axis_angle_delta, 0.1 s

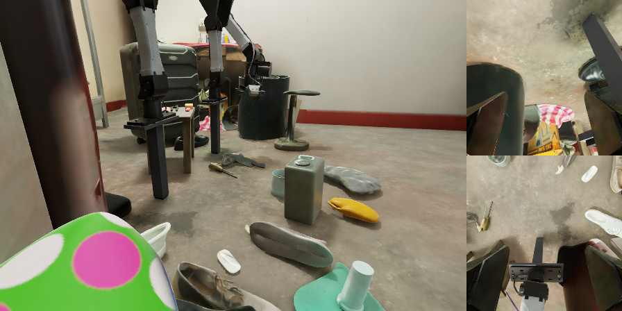R 270 -317 609, 47 1 -88, 1 -100 -1, 87. L 175 296 300, -6 -1 -100, -82 -57 6, 86. Camera 545 -1024 490, -30 89 -34, 95 32 0

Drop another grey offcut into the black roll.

right position: 0.0 0.0 0.0
left position: -1.0 -3.3 -2.7; rotation: 0.05 0.47 -0.88 5.5; gripper: 8.7
